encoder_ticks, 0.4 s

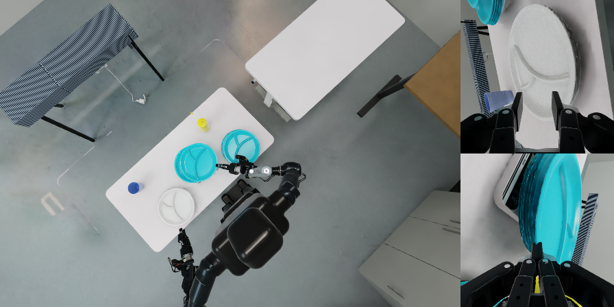R joints 5 -21 43 105 -62 -12 -25, 347 -91 126, 67 49 -56, 44 33 83, 2. L joints 50 54 -65 -102 45 3 -28, 188 366 133, 78 -24 -57, -55 17 -82, 35. Camera 261 -131 1461, 7 -6 -100, -68 -74 0
2101,1806,2539,3243,1347,1916,1767,2,2613,2659,1303,890,2557,2079,1726,35

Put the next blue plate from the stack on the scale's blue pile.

2187,1901,2511,3115,1343,1938,1750,0,2613,2659,1303,890,2557,2079,1726,36
